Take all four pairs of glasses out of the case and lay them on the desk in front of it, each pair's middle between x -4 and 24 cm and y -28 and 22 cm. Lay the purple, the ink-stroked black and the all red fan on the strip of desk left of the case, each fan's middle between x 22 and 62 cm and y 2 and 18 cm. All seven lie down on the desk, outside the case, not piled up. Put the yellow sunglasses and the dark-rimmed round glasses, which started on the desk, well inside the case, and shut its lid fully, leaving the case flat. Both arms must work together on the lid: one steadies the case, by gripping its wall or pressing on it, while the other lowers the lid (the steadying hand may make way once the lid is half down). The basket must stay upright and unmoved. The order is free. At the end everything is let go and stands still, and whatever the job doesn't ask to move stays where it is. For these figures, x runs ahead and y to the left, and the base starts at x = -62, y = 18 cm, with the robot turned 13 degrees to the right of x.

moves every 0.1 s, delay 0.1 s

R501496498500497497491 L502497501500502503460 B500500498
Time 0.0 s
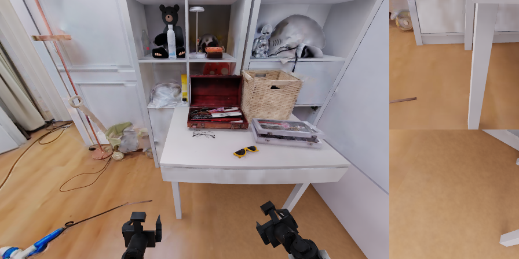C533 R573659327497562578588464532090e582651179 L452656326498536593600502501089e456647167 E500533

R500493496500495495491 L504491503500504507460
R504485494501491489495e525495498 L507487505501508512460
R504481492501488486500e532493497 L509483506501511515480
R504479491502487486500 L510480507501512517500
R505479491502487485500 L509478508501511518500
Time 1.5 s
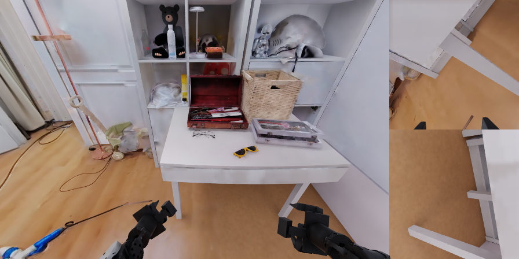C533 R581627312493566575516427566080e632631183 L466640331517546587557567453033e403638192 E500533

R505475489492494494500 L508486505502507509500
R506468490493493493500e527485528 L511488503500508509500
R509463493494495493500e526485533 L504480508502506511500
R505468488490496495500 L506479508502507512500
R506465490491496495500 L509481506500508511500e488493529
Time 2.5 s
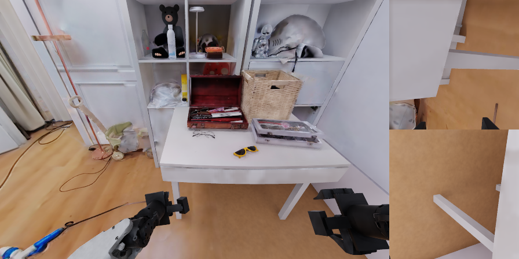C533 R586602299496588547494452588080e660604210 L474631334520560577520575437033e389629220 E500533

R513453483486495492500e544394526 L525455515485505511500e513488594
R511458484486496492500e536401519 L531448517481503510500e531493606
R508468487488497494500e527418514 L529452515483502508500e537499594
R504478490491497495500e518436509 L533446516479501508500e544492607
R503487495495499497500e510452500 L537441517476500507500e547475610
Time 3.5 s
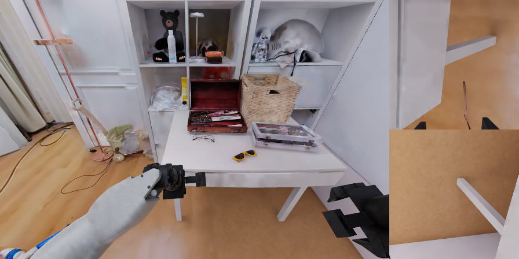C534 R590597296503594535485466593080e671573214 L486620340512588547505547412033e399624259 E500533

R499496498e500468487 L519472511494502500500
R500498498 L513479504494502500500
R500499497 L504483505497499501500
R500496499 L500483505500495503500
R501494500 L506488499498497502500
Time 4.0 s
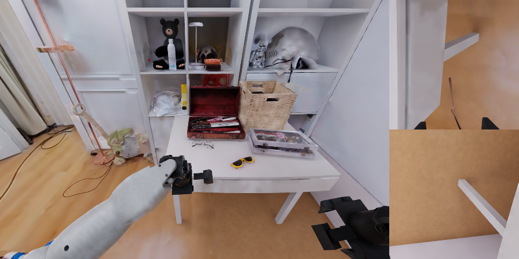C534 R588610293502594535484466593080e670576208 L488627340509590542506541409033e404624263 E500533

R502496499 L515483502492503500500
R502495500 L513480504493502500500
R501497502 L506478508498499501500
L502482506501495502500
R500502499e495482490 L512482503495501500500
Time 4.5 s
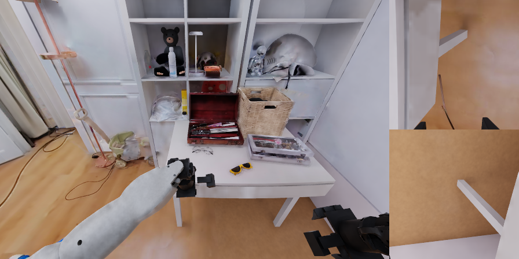C533 R591621297501594534485467593080e673578210 L494636346507593535506535406033e410626268 E500533

R501502500e494485490 L513487499493502500500
L506481505497497502500
L503478510500497501500
R500504498 L508486501497498501500
R499505497e493487490 L513486500494501500500
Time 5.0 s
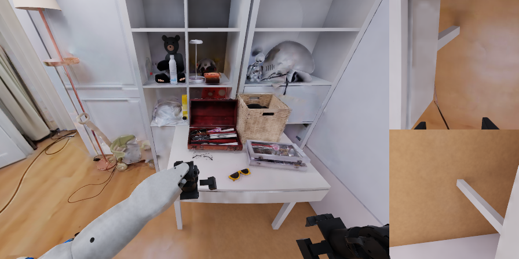C533 R589629293502594533487468594080e668578202 L495641343505596526504526404033e411623266 E500533

R500503500e491492488 L510484501495499502500
R498503501 L510480505496500501500
R498504499 L507480505498498502500
R500503499 L510480505496499502500
R500503500e487495486 L511480504495499502500
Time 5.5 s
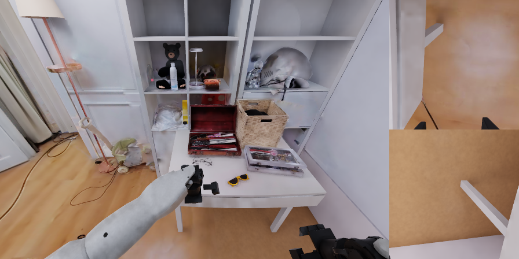C534 R592647293502594534486467593080e669591199 L500657342503598518505517402033e418631266 E500533

R499505499e484499483 L511481503495499501500
R496507496 L508479506498498501500
R498504499 L508482504498499501500
R500502501 L508485503497500501500
R499504500e487501487 L509485503497500501500
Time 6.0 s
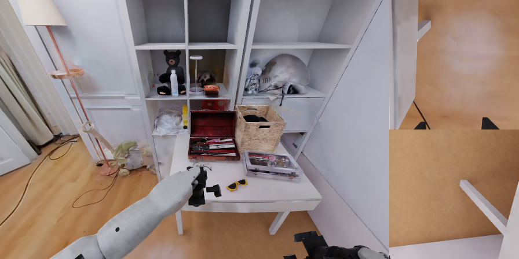C533 R590654298503594534487467593080e662594199 L502662347501600509504509401033e420627274 E500533

R498508498e484502485 L508484506498499500500
R497508496 L507484505498499500500
R499502498 L507487502
R502501503 L504491503
R500505500 L503494503
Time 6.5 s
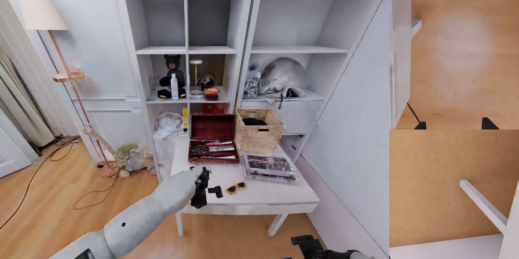C533 R592665296502594534486467593080e662605196 L504669345500600506506506400033e424632272 E500533

R498505498 L503495502
R499503499 L503496501
L503496501
L502497501
L501498500
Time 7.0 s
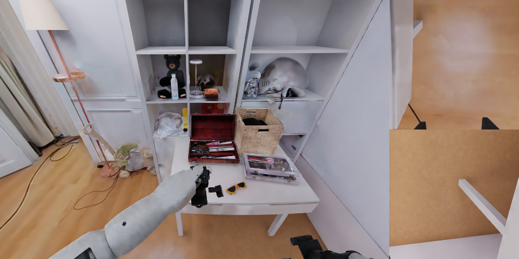C533 R592667295502594534486467593080e662605196 L505669346500600506506506400033e424632273 E500533

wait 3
B505499500
B510499500
B515499500
B518498500
B520498500
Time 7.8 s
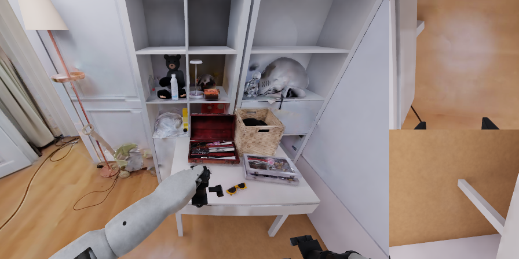C533 R592667296502594534486467593080e662605197 L505668347500600506506506400033e424632274 E500533

B520498500
B520497500
B520497500
B520497500
B519497500
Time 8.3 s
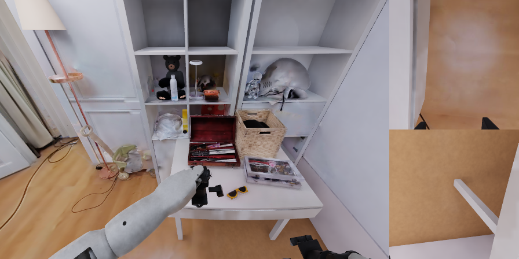C533 R593664295502594534486467593080e662602195 L506665346500600506505506400033e425629273 E500533

B519497500
B519497500
B520497500
B520497500
B520497500
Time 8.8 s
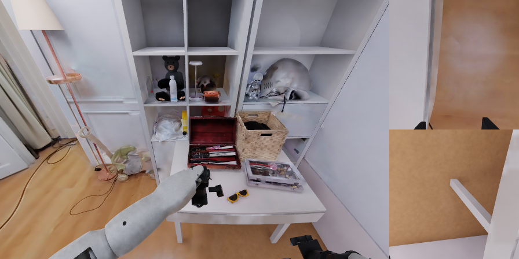C534 R593667299502594534486467593080e663606199 L507669350500600506506506400033e426632277 E500533

B520497500
B519497500
B519497500
B519497500
B520497500
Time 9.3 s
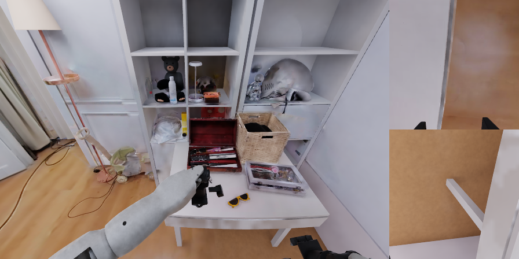C533 R591664298502594534486467593080e661603198 L505666349500600506506506400033e424629276 E500533

B520497500
B520497500
B520497500
B520497500
B520497500
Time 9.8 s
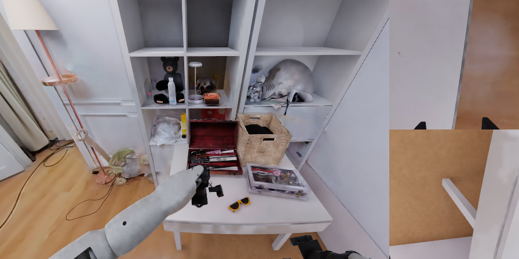C534 R590661297502594534486467593080e659600197 L503663348500600506506506400033e422626275 E500533

B519497500
B519497500
B519498500
B520498500
B520497500
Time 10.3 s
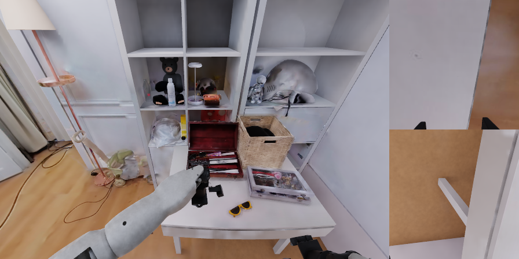C533 R589664297502594534487467593080e657602196 L503665349500600506505506400033e421629277 E500533

B520497500
B520497500
B520497500
B520497500
B519497500
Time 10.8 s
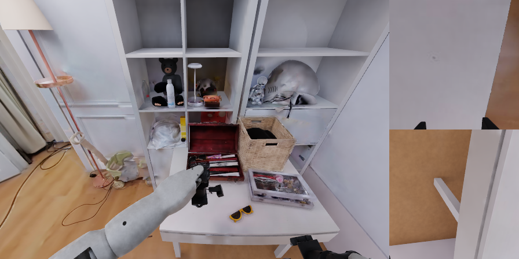C534 R593666294502594534486467593080e662604194 L506667346500600506505506400033e425630273 E500533

B519497500
B519497500
B520497500
B520497500
B520497500
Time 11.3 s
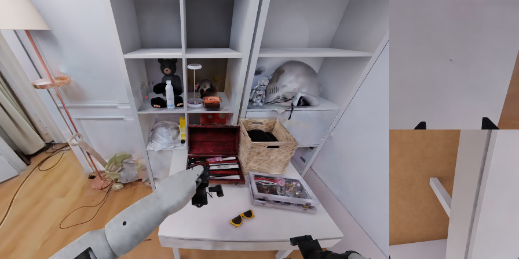C533 R588663300502594534486467593080e657601199 L502664351500600506505506400033e421628279 E500533

B520497500
B520497500
B519497500
B519497500
B519497500
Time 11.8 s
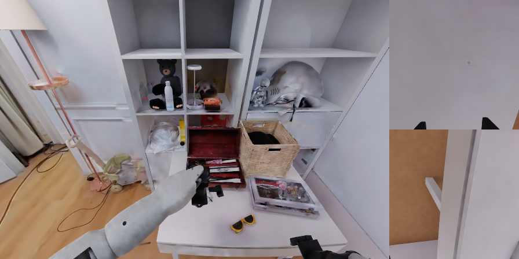C533 R591666297502594534486467593080e660604197 L505667348500600506506506400033e423630276 E500533

B520497500
B520497500
B520497500
B520497500
B520497500
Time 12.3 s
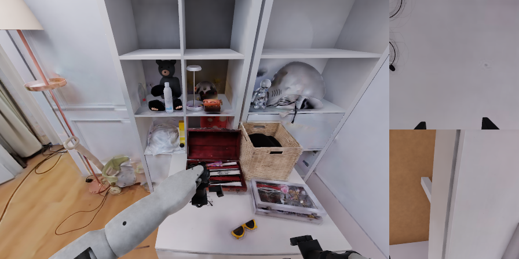C533 R589665295503594534488467594080e656603194 L503666347501600506504506400033e420629276 E500533

B520497500
B520497500
B519497500
B519497500
B519498500
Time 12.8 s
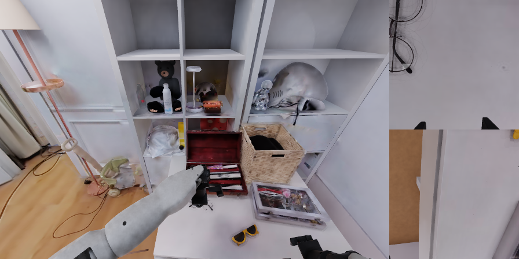C534 R591667298502594534486467593080e660606198 L504669348500600506506506400033e423632275 E500533

B520498500
B520497500
B520497500
B520497500
B520497500
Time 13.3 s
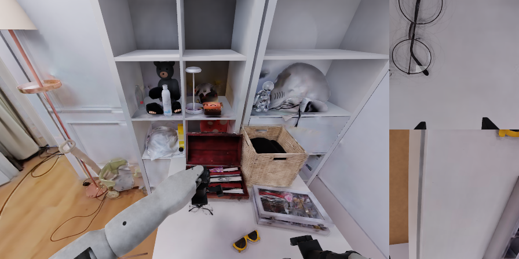C534 R592666296502594534485467593080e662605196 L506668346500600506506506400033e425631273 E500533

B519497500
B519497500
B519497500
B520497500
B520497500
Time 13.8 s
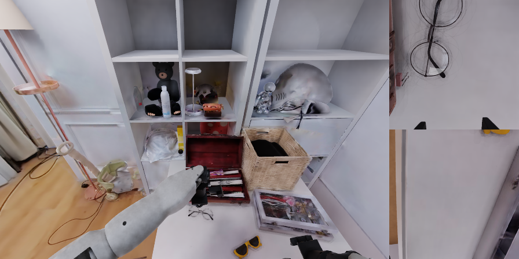C534 R591667297502594534486467593080e661606197 L504669347500600506506506400033e423632274 E500533

B520497500
B520497500
B520497500
B520497500
B520497500
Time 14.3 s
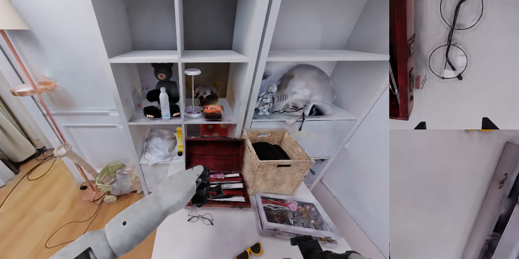C534 R590668296502594534487467593080e659606195 L504670347500600506505506400033e422633275 E500533

B519497500
B519497500
B519497500
B519497500
B520497500
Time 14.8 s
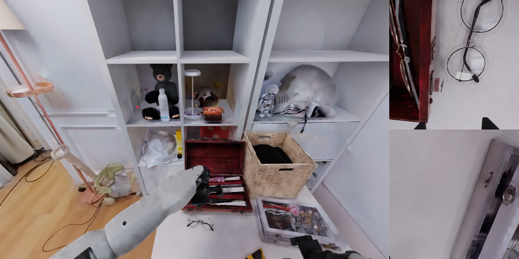C534 R588666293502594534487467593080e657605192 L502668344500600506505506400033e420631272 E500533

B520497500
B520497500
B520498500
B520498500
B520497500
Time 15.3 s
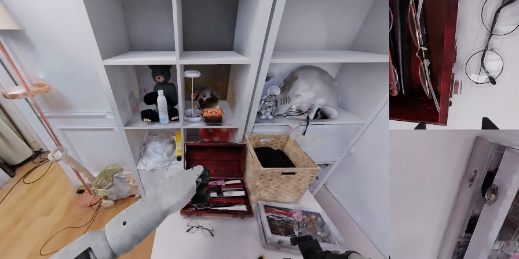C533 R590664295502594534485467593080e660602195 L503665345500600506506506400033e422628272 E500533

B520497500
B519497500
B519497500
B519497500
B520497500
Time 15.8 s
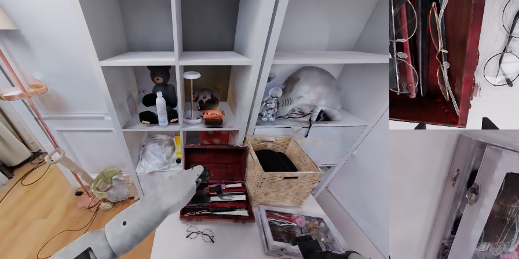C534 R591664296502594534486467593080e661602196 L505665346500600506506506400033e423628274 E500533

B520497500
B520497500
B520497500
B520497500
B520497500
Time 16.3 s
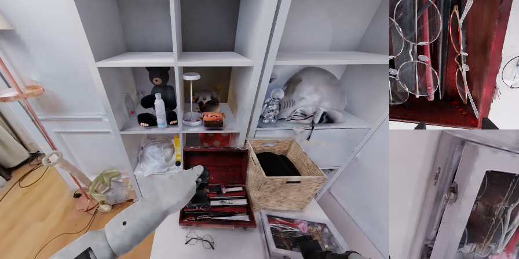C533 R590665295502594534486467593080e659603195 L504666346500600506505506400033e422629274 E500533

B520497500
B519497500
B514498500
B509498500
B505498500
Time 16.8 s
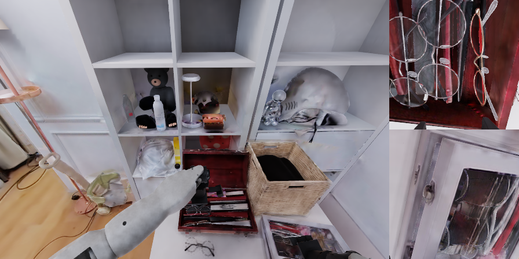C534 R593668294502594534486467593080e662606194 L507669346500600506505506400033e425632273 E500533

hold
hold
hold
E500620
E500620
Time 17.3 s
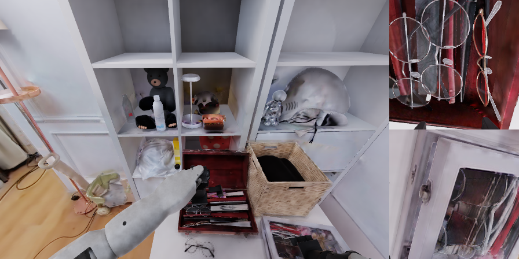C534 R591666294502594534485467593080e661604195 L504667345500600506506506400033e424630271 E500538

E500575
E500516
hold
hold
L501503496501499500493
L503507493502498500493
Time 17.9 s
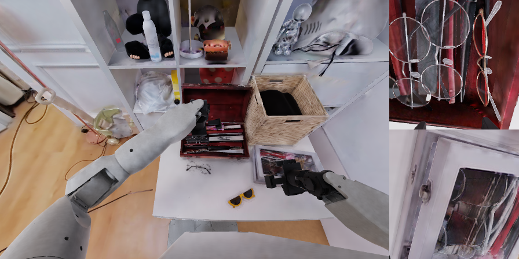C557 R585660296502594534487467593080e654599195 L499662348500600507506507400031e418627273 E500558

L508519483504497499500
L513528473505496499500
L513526473503497499500e523532457
L511528477e521525465
L509527485498499499500
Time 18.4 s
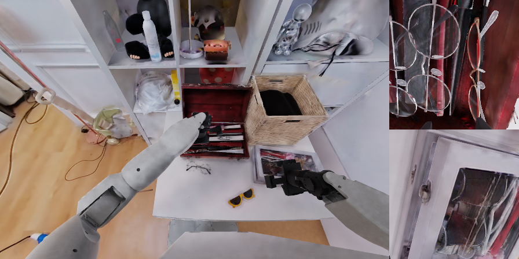C557 R585660296502594534487467593080e654599195 L502671340500599514512514402026e425637261 E500558

L505523491
L501512499e515509486
L501510499498500500500e518510486
L503513497497500500500
L507514494496501499500
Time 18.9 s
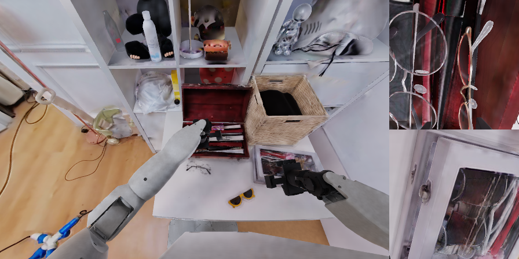C557 R585660296502594534487467593080e654599195 L502678340500599512513512402026e431642253 E500558

L502510498
L500505500e517507489
L500505500e520508486
L505509496
L508511493
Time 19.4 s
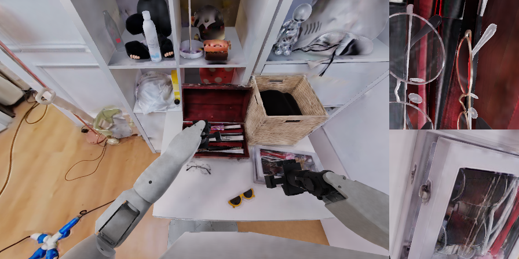C557 R585660296502594534487467593080e654599195 L502682340500599511513511401026e437645250 E500558

L502507498
L499503500e512503493
Le511503493
L503501497
L505501495
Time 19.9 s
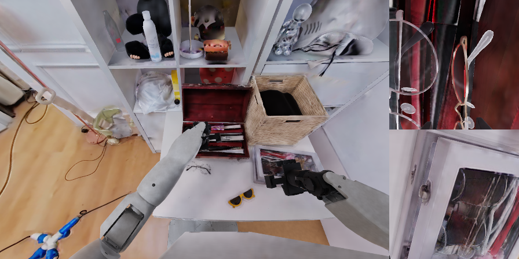C557 R585660296502594534487467593080e654599195 L502684340500599511513511401026e440646247 E500558

L502500498
hold
hold
L500505499
L500510499499501500500
L501514499
